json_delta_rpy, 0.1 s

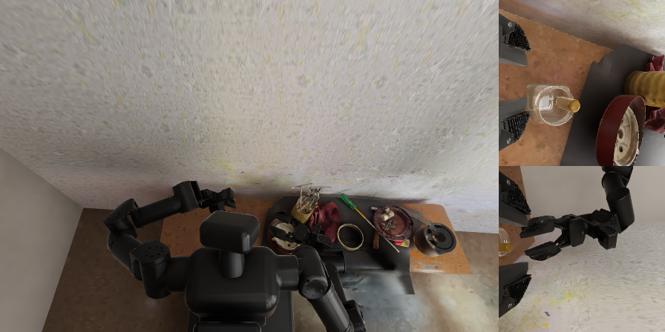R 278 -154 207, 41 91 6, 91 -41 -3, 45. L 354 26 131, 5 -57 -82, -99 -11 2, 40. Camera -125 -49 1398, 51 0 -86, 0 -100 0

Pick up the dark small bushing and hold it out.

{"right": {"grip": 0.56}, "left": {"position": {"x": 6.4, "y": 11.2, "z": -4.1}, "rotation": {"roll": 2.0, "pitch": 0.0, "yaw": -0.5}}}
